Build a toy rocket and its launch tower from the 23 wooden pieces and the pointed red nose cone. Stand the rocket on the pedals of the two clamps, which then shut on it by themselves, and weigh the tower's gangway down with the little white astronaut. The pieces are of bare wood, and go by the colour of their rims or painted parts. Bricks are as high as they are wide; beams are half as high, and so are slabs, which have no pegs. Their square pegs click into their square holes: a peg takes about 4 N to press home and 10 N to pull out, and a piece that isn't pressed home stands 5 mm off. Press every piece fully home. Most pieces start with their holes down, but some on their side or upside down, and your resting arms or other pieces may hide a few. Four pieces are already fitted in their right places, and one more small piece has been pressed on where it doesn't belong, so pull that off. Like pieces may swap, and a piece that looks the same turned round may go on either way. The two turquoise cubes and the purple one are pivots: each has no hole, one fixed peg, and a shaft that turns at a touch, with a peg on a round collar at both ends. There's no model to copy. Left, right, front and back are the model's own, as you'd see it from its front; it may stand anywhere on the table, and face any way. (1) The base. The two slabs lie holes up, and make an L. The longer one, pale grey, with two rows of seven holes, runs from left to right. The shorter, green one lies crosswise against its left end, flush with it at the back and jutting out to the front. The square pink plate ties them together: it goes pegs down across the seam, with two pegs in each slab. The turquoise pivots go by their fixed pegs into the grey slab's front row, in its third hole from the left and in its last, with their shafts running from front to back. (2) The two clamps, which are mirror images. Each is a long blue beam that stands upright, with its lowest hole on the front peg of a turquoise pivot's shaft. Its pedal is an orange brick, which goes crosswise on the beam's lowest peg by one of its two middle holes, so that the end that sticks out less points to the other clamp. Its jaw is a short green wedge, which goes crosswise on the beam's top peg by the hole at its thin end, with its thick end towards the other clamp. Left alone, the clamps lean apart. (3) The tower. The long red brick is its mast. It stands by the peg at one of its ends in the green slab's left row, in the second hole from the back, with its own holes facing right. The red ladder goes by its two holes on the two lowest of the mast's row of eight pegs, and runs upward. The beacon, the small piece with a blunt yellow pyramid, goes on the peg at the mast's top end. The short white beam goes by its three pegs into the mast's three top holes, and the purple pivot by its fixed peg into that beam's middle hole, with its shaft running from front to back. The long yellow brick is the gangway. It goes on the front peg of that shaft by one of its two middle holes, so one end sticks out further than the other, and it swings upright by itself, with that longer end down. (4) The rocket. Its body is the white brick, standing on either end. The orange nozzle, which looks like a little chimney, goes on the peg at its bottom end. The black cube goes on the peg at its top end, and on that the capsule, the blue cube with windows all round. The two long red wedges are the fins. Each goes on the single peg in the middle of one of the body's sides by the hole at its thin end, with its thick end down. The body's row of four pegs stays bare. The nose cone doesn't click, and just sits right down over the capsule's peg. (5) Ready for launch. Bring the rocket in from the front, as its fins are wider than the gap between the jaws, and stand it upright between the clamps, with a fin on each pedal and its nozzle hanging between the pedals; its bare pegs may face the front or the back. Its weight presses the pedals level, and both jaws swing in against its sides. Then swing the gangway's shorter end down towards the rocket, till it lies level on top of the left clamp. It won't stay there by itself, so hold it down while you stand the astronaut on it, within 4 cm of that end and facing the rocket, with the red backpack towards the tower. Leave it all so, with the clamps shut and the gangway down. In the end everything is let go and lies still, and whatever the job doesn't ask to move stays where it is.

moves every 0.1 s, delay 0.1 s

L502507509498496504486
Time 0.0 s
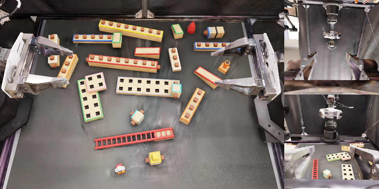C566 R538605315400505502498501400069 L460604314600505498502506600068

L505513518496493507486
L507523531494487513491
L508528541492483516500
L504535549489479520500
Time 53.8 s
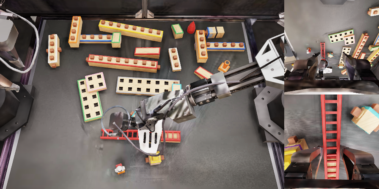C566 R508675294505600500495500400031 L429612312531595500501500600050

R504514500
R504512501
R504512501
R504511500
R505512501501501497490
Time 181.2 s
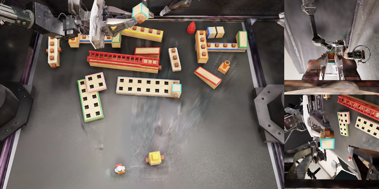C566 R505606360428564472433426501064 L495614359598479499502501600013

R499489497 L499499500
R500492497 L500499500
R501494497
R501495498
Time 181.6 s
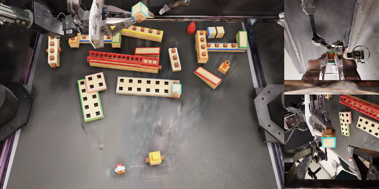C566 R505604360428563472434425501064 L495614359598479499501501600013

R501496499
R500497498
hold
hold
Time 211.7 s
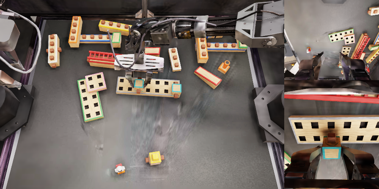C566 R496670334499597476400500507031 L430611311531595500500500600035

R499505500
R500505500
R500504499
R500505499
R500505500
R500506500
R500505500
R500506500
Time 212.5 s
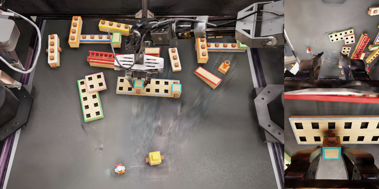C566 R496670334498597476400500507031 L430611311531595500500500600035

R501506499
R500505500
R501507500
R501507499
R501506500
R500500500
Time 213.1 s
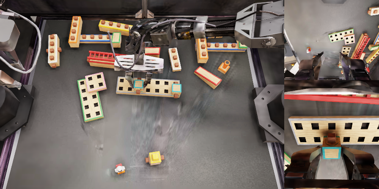C566 R496671334498597476400500507031 L430611311531595500500500600035

hold
hold
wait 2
R499497500
R499493501
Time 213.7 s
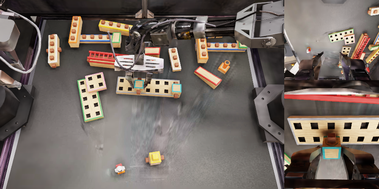C566 R497671334499597476400501507031 L430611311531595500500500600035

R498490501
R497489501
R498492501
R497492501
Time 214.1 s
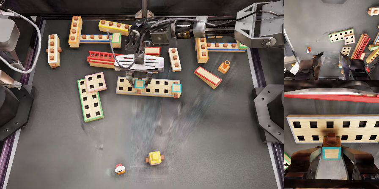C566 R497670334500597475400502506031 L430611311531595500500500600035

R496494501
R496496501
R497498501
R497499501
R497499501
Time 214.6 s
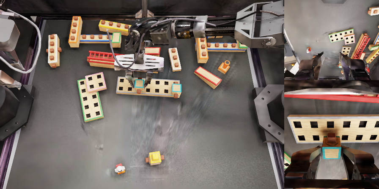C566 R497670334500597476400501506031 L430611311531595500500500600035

R499499501
R499498500
R499498500
R499498500
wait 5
R499498500
hold
hold
R499498501
R499498501
hold
hold
hold
R500500501
R500499502
R500501502
hold
R500502502
R501503501
R500504501
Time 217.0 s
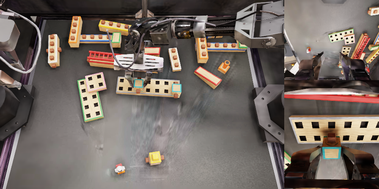C566 R496670334499597476400501507031 L430611311531595500500500600035

R501503501
R502504501
R502504501
R502505500
R502504500
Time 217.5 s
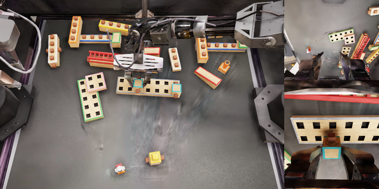C566 R496670334498597476400500507031 L430611311531595500500500600035

R502505500
R502505500
R502505501
R503506500
R503506500
R502506500
R502506500
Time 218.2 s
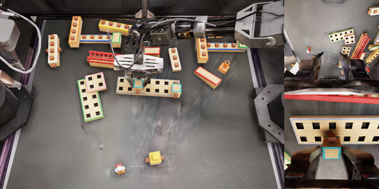C566 R496670334498597476400500507031 L430611311531595500500500600035

R501505500
R502506501
R502507500
R502508500
R502507500
R502507500
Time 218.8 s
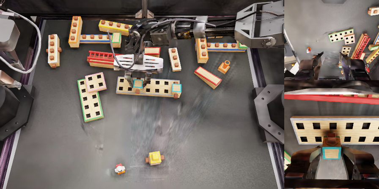C566 R496670334498597477400499507031 L430611311531595500500500600035

R503507499
R502506499
R502505500
R500500500500500500490
R500500500
hold
R501500499
hold
R501497501
R501492500
R502490499
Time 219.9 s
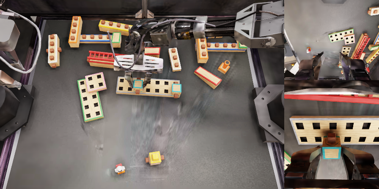C566 R496671334498597476400499507031 L430611311531595500500500600035

R503488499
R501488501
R500488501
R499489501
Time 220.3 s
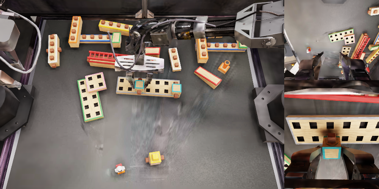C566 R497671334500597476400501507031 L430611311531595500500500600035

R498491501
R498492501
R497493501
R498493502
R499494502
R499494501
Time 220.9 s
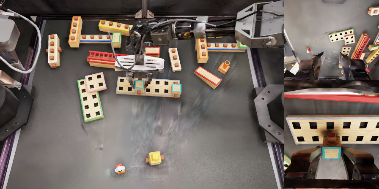C566 R497671334499597476400501507031 L430611311531595500500500600035

R498493502
R499493501
R499493501
R499494501
R499496501
R499497501
hold
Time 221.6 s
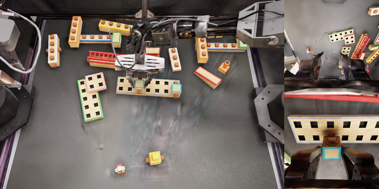C566 R497670334498597476400500507031 L430611311531595500500500600035

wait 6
R499500500
R500502500
R499502500
R499503501
R500503500
R499503500
R500503500
R500504500
R500504500
R500505499
R500505499
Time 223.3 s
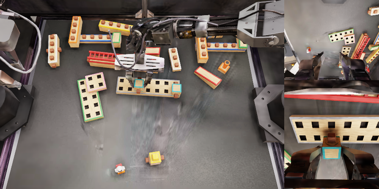C566 R496669334497597477400499507031 L430611311531595500500500600035

R501506499
R501506500
R501506499
R502506499
R502507499
R502507499
R502507499
R502508499
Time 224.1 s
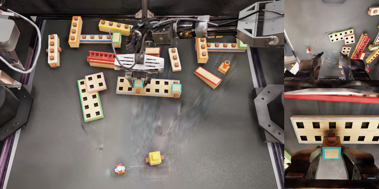C566 R496670334497597477400498507031 L430611311531595500500500600035

R502507499
R501507499
R501506499
R502506499
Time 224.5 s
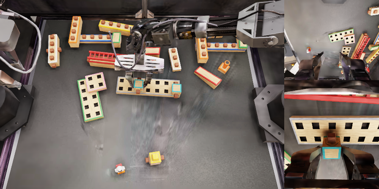C566 R496670334497597477400498507031 L430611311531595500500500600035

R501505500
R501505499
R501504499
R502504500
R500500500500500500490
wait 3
R500497499
R500493499
R501490500498500499490
R500487500497500498490
R497488501
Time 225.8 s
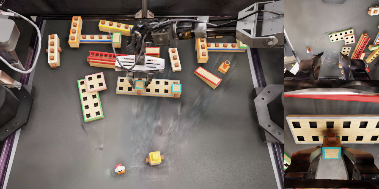C566 R497670333500597474400501506031 L430611311531595500500500600035

R496492503
R496495504
R496498504
R496499505
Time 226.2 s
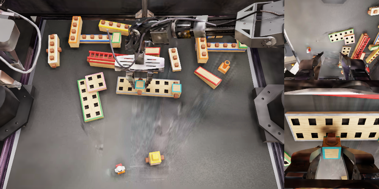C566 R497669333501596473400503506031 L430611311531595500500500600035

R496499504
R496498504
R497497504
R497496504
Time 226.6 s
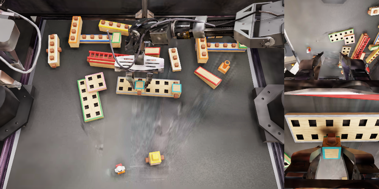C566 R497670333501596473400502506031 L430611311531595500500500600035

R497496504
R497496504
R497496503
R498497502
R498497501
R498498501
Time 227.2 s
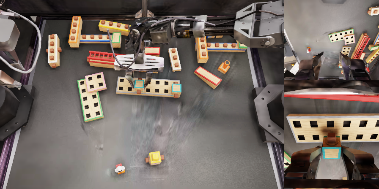C566 R497670334500596473400502507031 L430611311531595500500500600035

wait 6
R500500500
R501501500
R500502500
R501502500
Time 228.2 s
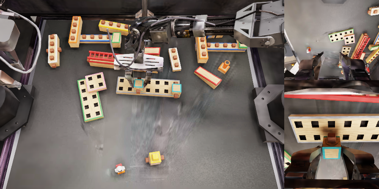C566 R496669334499596474400501507031 L430611311531595500500500600035

R501503500
R502503500
R502504500
R502504500
R502504500
R502505499
R502505499
R503506499
R503506498
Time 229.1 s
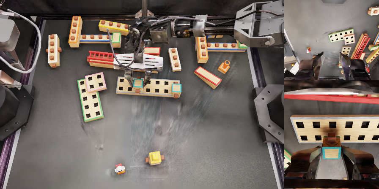C566 R496669334498597474400500507031 L430611311531595500500500600035

R503506499
R503505499
R503505499
R502504499
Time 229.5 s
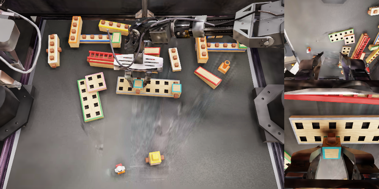C566 R496670334499597474400501507031 L430611311531595500500500600035

R501502500
R501502501
R500502500
R500503501
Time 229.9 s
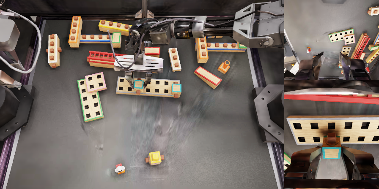C566 R496671334499596474400501507031 L430611311531595500500500600035

R500503500
hold
hold
hold
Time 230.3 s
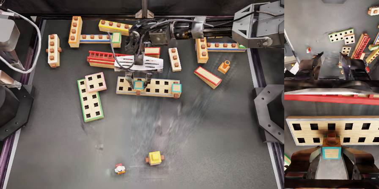C566 R496672334499596474400501507031 L430611311531595500500500600035

hold
R501503499
R502505500499500499490
R503507499
R503509500
R504509500500500498490
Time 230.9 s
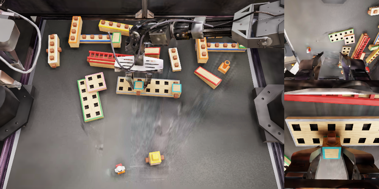C566 R496673334499596473400501507031 L430611311531595500500500600035

R505511499
R505511500500499497490
R500500500500500500490
R500500500
hold
hold
hold
R500500500
R499499501
R500499500
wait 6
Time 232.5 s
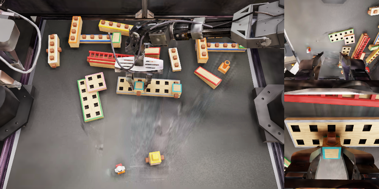C566 R496673334499596473400501507031 L430611311531595500500500600035

R498489499500499501490
R498478498500497501490
R496463493501490502490
R493449487502483503490
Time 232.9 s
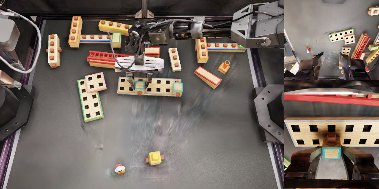C566 R497671334502596472400503504031 L430611311531595500500500600035

R491451478502473504490
R489457469502465505490
R490476466501464504490
R493497467501466502490
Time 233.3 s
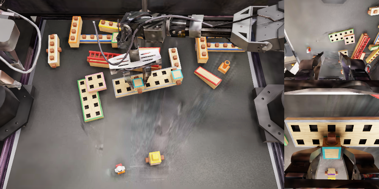C566 R496660329509596475404502472031 L430611311531595500500500600035

R494515474500473501490
R495525480500479501490
R495523486500487502490
R495520489500491502490
